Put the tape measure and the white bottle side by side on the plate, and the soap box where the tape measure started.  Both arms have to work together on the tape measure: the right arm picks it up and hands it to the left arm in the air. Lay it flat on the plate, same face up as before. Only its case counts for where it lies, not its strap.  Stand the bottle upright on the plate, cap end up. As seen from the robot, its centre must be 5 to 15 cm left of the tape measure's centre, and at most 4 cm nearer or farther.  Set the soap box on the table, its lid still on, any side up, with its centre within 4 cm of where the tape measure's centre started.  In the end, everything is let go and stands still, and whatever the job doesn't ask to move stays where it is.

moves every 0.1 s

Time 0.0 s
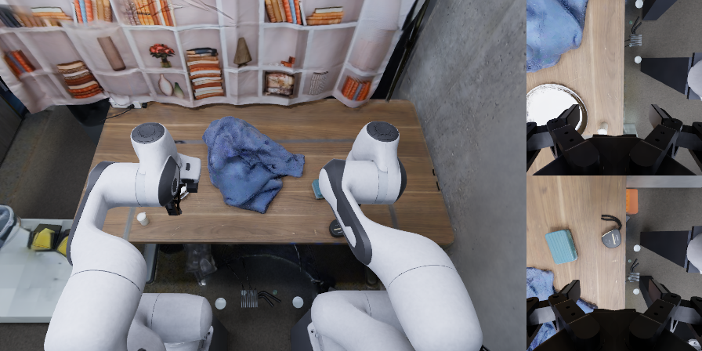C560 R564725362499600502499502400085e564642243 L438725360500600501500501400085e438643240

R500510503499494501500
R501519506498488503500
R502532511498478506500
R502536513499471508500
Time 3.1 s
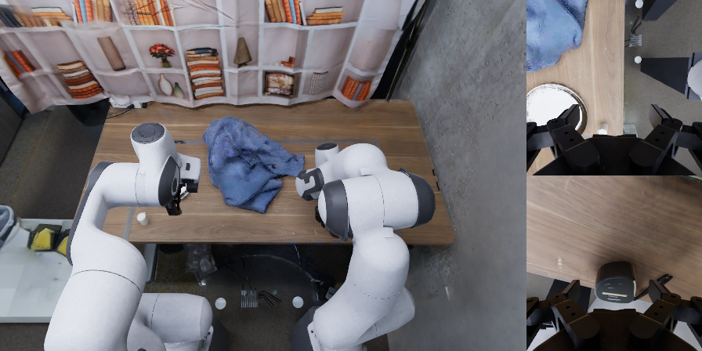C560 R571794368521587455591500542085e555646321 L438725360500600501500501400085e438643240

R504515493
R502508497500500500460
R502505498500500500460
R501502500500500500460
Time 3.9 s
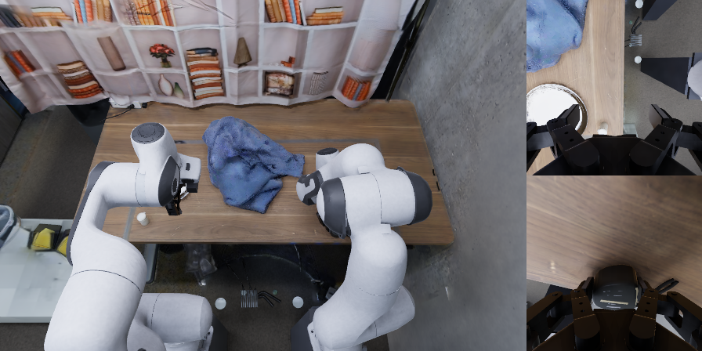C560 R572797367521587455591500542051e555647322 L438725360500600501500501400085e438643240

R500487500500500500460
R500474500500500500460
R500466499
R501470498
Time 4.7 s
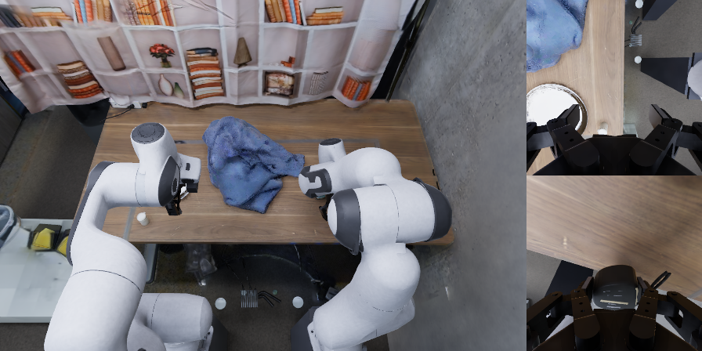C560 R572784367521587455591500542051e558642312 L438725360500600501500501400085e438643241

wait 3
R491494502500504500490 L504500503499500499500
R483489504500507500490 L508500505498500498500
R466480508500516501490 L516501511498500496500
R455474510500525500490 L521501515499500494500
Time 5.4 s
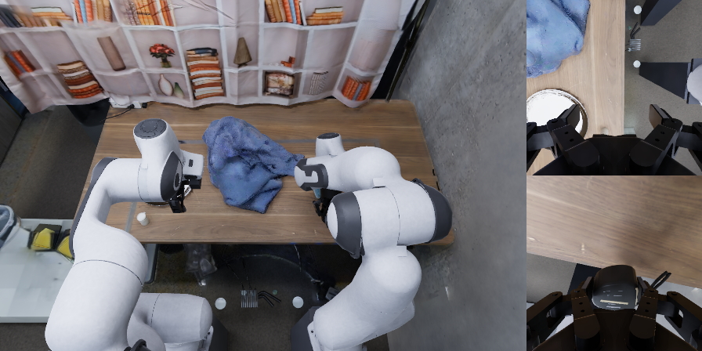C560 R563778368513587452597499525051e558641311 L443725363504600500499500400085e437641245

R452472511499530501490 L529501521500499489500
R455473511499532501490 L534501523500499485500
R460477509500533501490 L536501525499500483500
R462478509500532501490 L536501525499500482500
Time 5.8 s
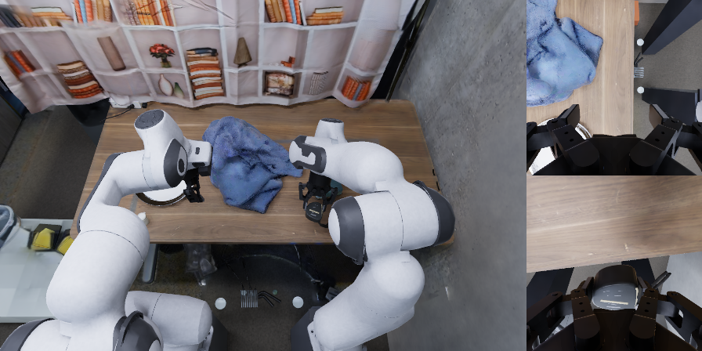C560 R545768373490587452598500478051e558640308 L456726372525597500501500400085e435637255

R462479508500532501490 L538501525500500482500
R463479509500533500490 L538502523500500482500
R464480509500533500490 L538503520500500486500
R463480508501532501490 L537502519500500488500
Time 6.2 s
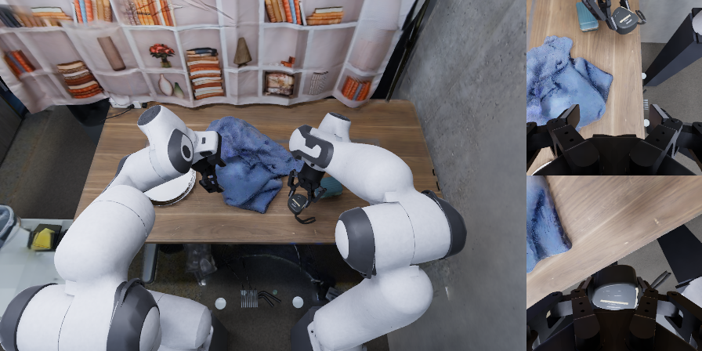C560 R530759376468587462576499435051e560637301 L472727381546589500501500400085e433635266

R462480508501532501490 L533502513500500493500
R462479509501533500490 L528503508500500497500
R460478509500533500490 L519503504
R458477510501533500490 L516502502
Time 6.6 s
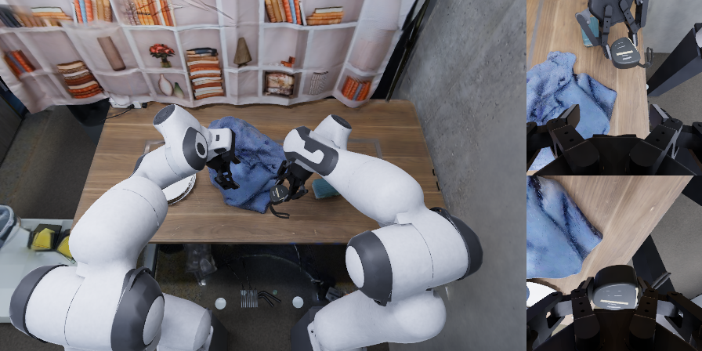C560 R514750380454587481537499407051e562635290 L482728384550587500501500400085e434634271

R455476511501530500490 L507502501
R453474511501528500490 L503501502
R464480509500520500490
R475486507501512500490
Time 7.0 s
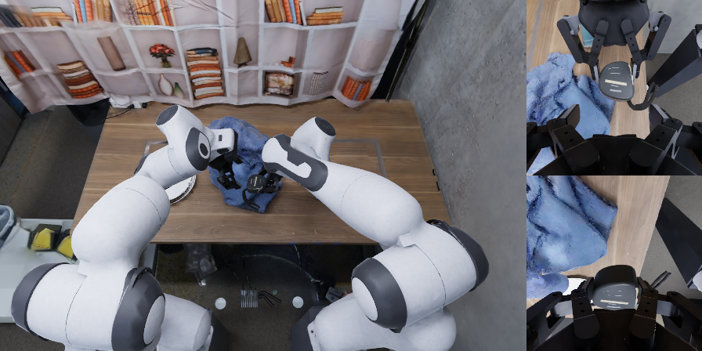C560 R498740384451587498504500400051e562634283 L483728384550587500501500400085e435634272

R491495504500505500490
R497497503
hold
hold
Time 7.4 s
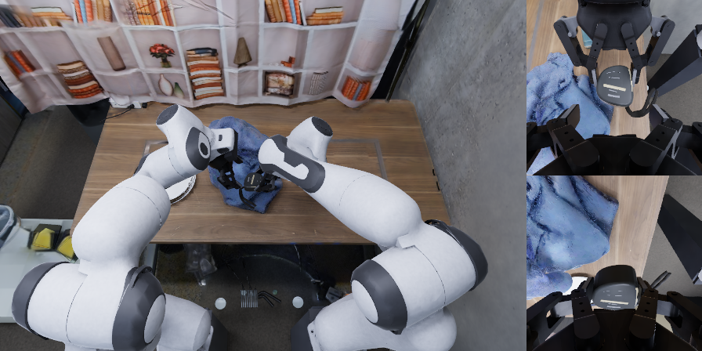C560 R496739384451587500501500400051e562634283 L483728384550587500501500400085e435634272

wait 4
L504507500
L508513500
L513521500
L514523500
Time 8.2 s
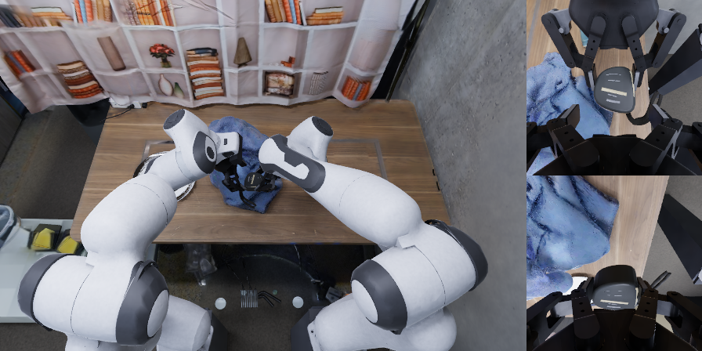C560 R496739384450587500501500400051e562634283 L487734384550587500501499400085e436634275

L511518500
L507514500
L503506500500500499460
L501503499500500499460
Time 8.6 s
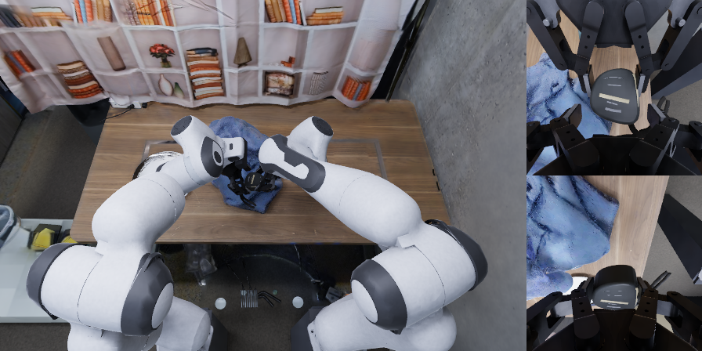C560 R496739384450587500501500400051e562634283 L490739384550587500501499400076e437634278

L500501500500500500460
L500500500501500500460
L500500499500500500460
L500500499500500500460
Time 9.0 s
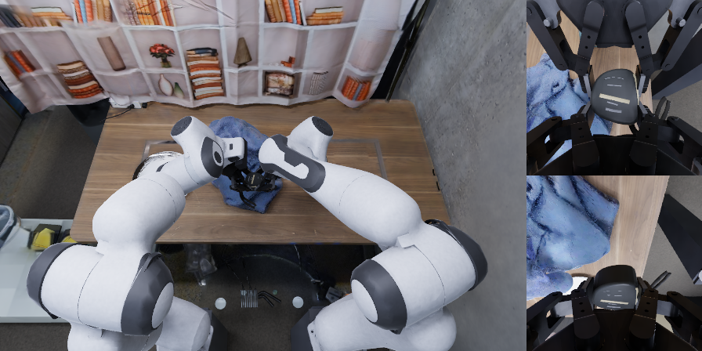C560 R496739385450587500501500400051e562634283 L490739384550586500501500400050e437634278

L500500499500500500460
L500500499500500500460
R500500500500500500534 L499500499500500500460
R500499500500500500534
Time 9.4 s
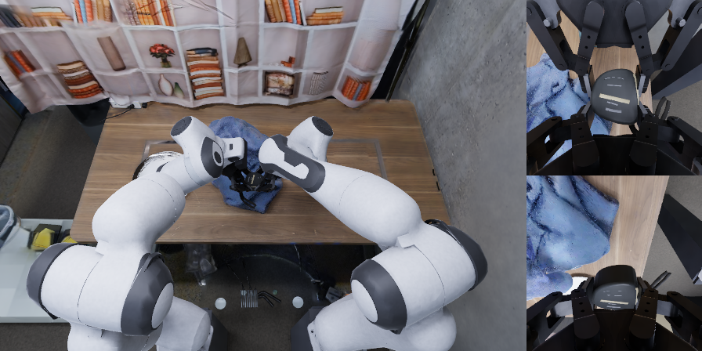C560 R496739385450587500501500400055e562634283 L490739384550586500501499400050e437634278

R500499500500500500534
R501501499500500500527
R504497499500500500518
R506491500500500500510
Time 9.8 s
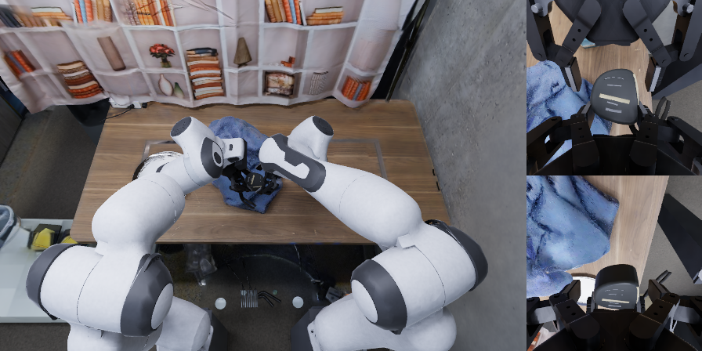C560 R497738385450587500501500400084e562634282 L490739384550586500501500400050e437634278

R513486501 L489500501
R519486502 L479499502
R530496506500499497500 L459497510
R536504509500498496500 L448494517
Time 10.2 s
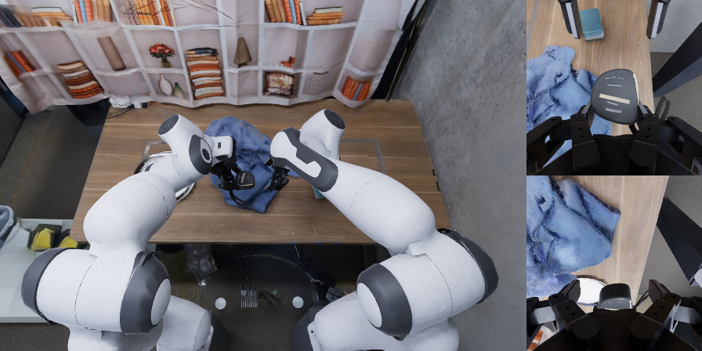C560 R506735386452588500501500400085e564634280 L479738387550586501502500400050e436634279

R541515512500497494500 L442504525
R541520514500496493500 L444516528
R540525514500496491500 L447530529
R538525514500496490500 L447533530
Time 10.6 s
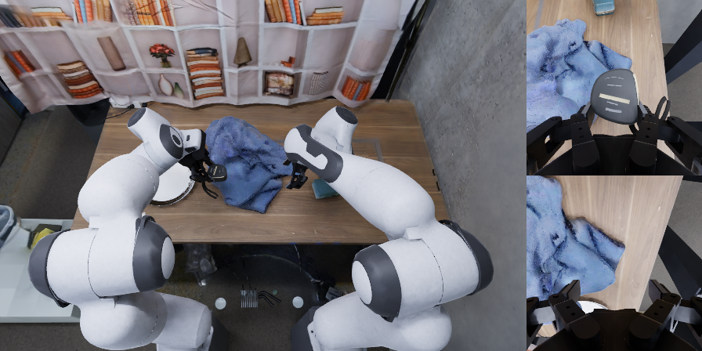C560 R521742391460592498506500400085e564634285 L457744396550587500501500400050e435635289

R539526514501496489500 L448534529
R538527515501495489500 L449536528
R538527515501495489500 L451537528
R538527515501495489500 L450537528
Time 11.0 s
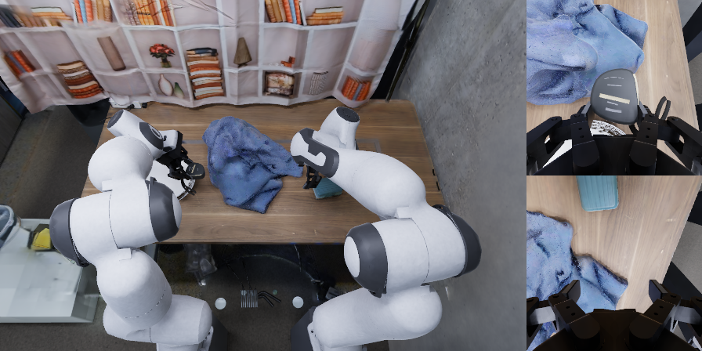C560 R536753397475597497512500401085e562636294 L435759406550587500501500400050e434641309

R538527515502495489500 L450538528
R538528514502495490500 L450539528
R538528515502496490500 L454542527
R537529515501496491500 L457544526
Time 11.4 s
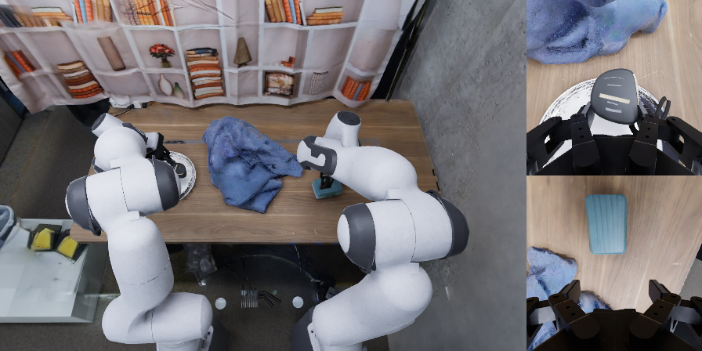C560 R554766403491600498519500402085e561638305 L412778418550587500501499400050e429655330

R535530514501496492500 L469542519
R534532513502497493500 L478537514
R528530511502498495500 L492526507
R520528508501498497500 L497521504
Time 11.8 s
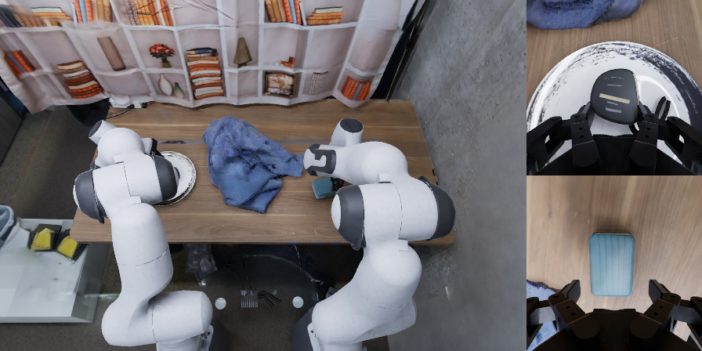C560 R567778408499600500523500403085e560643315 L403792422550587500501499400050e424666340

R508521506 L501515502
R503517504 L500512502
R499508501 L500506501
R500502501 L500502500
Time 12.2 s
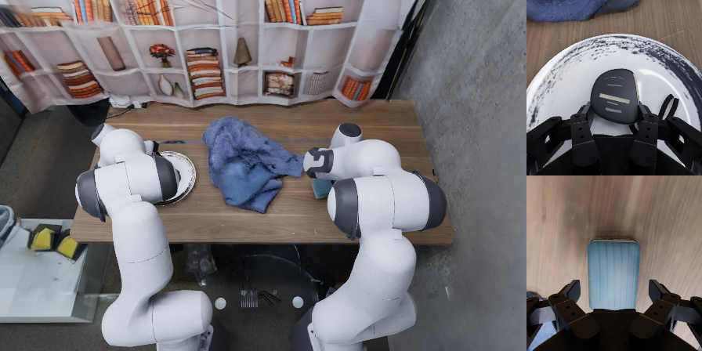C560 R568784409500600500523500403085e560645320 L403796422550587500501499400050e423668342

hold
hold
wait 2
R500507500 L501501500500500500536
R500515500500501500500 L500501500500500500536
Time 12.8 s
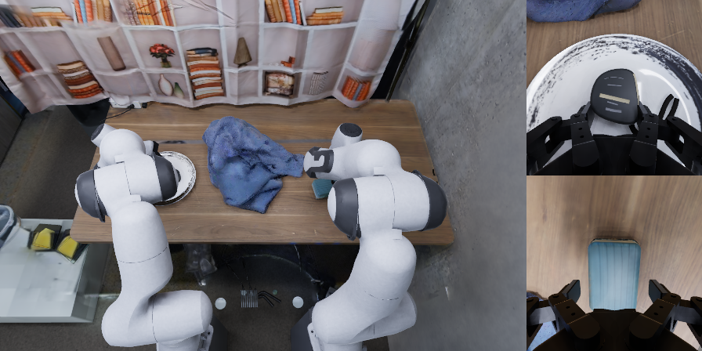C560 R568785409500600500523500403085e560646321 L403796422550586500501499400054e423668342

R501522501500502500500 L500501500500500500536
R501524501500502499500 L500501500500500500527
R500521502 L496493500500500500517
R500521502 L492486500500500500508
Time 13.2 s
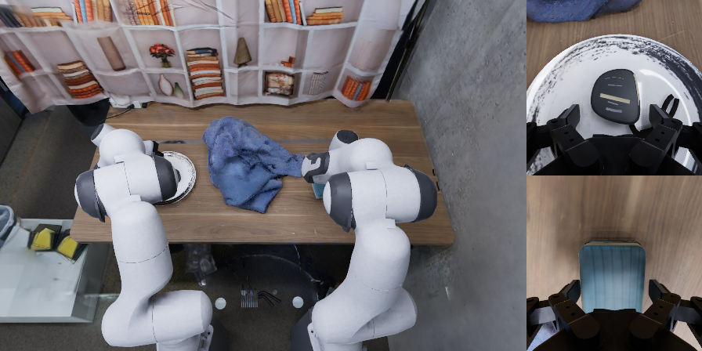C560 R568794409501600500521499402085e559650326 L403795422550586501501500400085e423667340

R500520502 L483473488500500503500
R501518502 L477466476499500505500
R500510501501500501460 L479468457499500511500
R500504501501500501460 L481475448500500516500
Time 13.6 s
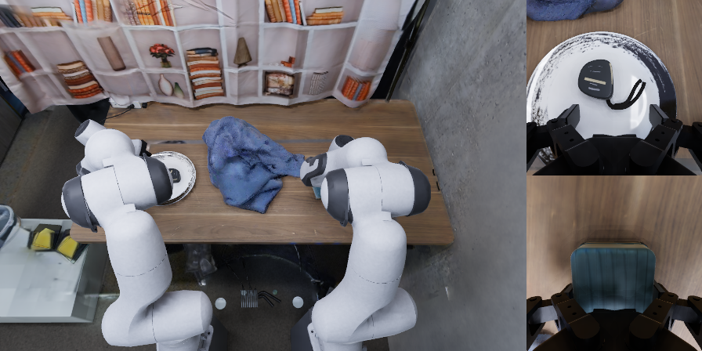C560 R568800409500600500521500402078e558653330 L394782411541591500501500400085e424656330

R501501501500500500460 L486484441500500521500
R500501500500500499460 L487486440500500523500
R499494500500500499460 L486489439499500522500
R500487500500500500460 L486491438500500520500
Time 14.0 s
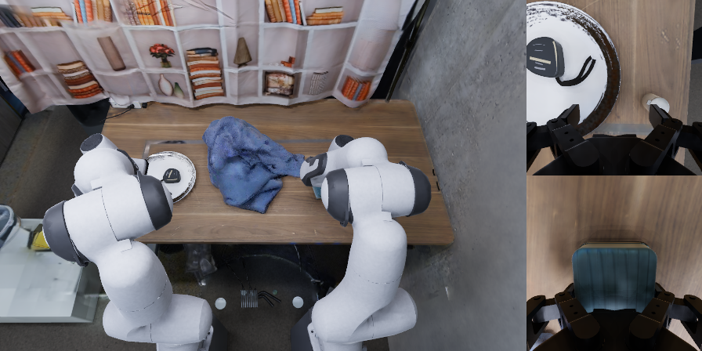C560 R568799409500600501521500402076e559652329 L388777387511599500501500400085e430642310

R501475499 L487499447500500514500
R502467498 L489504456500499509500
R501471498 L494513477499499504500
R500479498 L496518492
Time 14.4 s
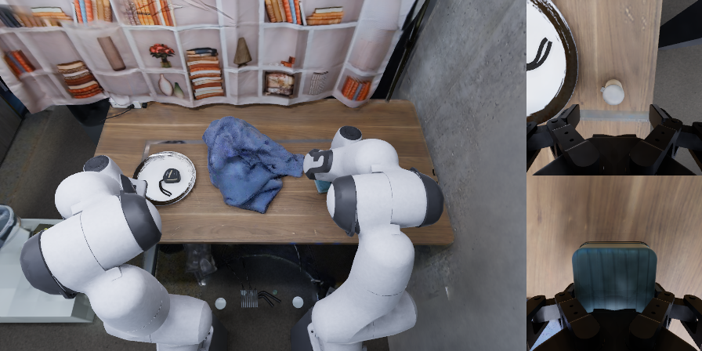C560 R568787409499600501521501402076e560647322 L385780372500600500502500400085e428638298

R500493499 L500512501
L500505502
L500497501
L499498500
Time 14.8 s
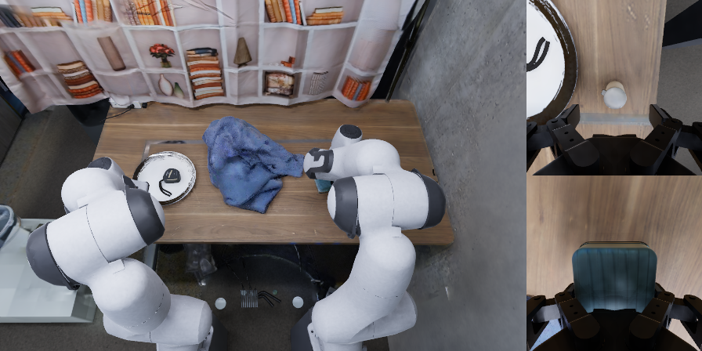C560 R568786409500600500521500402076e560646321 L385782373500600500501500400085e429638301

hold
hold
hold
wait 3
R501500493500501500490 L503507500
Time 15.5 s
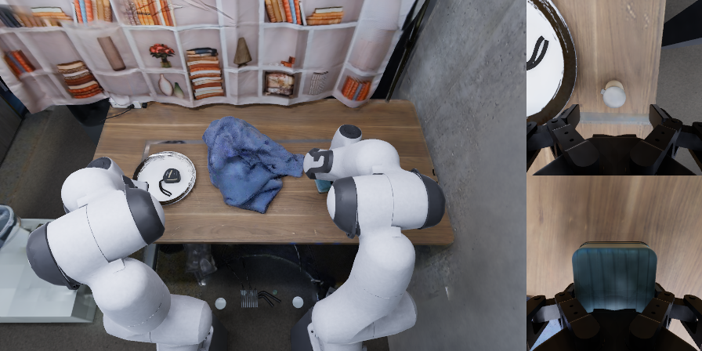C560 R568786409500600500521500402076e560646320 L385782372500600499502499400085e429639302

R502500486 L505515500
R504499470500503500490 L506523501501500500468
R504498460501504500490 L505526501501500500468
R506499449501506500490 L502521501501500500472
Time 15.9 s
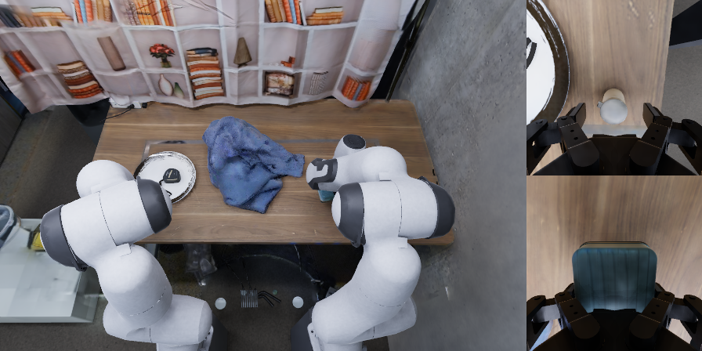C560 R570786396500600500516500401076e561642314 L387791372500600499501499400066e430641310

R506501446501507500490 L500515501501500500482
R507504444500507500490 L500507502501500499460
R506506446500507500490 L500504500500500499460
R505511455501505499490 L500501500500500500460
